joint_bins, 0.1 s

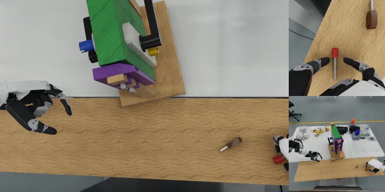R joints 9 -55 32 88 -115 -7 12, 265 -292 42, -14 22 -97, 84 54 0, 25, tips -3 113 204, -4 159 210, -13 120 143, -34 125 144, -52 130 146. L joints -59 53 -3 -86 20 -33 23, 292 159 169, -51 -80 -30, 68 -17 -71, 50, tips 11 100 207, 12 170 214, 20 119 144, 41 125 145, 59 131 146. Camera 317 -162 859, 6 22 -97, 12 -97 -21

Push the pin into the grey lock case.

128 129 127 126 127 127 128 78 128 128 128 128 128 128 128 128 128 128 128 128 128 128 128 128 128 128 128 128 128 128 134 128 128 128 128 128 128 128 128 128 128 128 128 128 128 128
